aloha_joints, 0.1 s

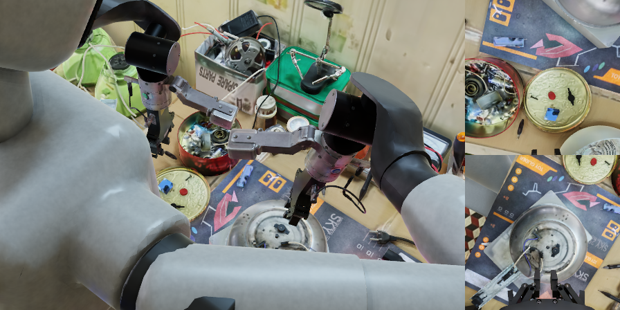R joints 86 57 -104 -111 16 22 65, 319 -155 230, -12 22 -97, 89 46 0, 14. L joints -95 34 130 -104 -80 55 -4, 336 170 139, -2 3 -100, -95 -32 1, 25. Camera -109 -360 996, 48 37 -80, 61 -79 0
[-1.664, 0.600, 2.271, -1.809, -1.403, 0.961, -0.064, 0.35, 1.496, 0.996, -1.813, -1.939, 0.273, 0.386, 1.140, 0.20]

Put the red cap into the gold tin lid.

done
